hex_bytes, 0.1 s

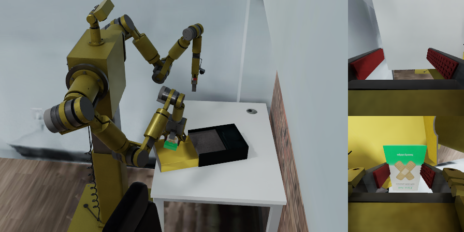R -9 1240 1590, -11 93 36, -96 -19 21, 58. L 116 1161 1987, -2 100 -1, -10 -1 -99, 83. Camera 1324, 0 56 83, 100 0 0

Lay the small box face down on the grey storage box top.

72D8AE7CB6F367982B560800800800800800800000
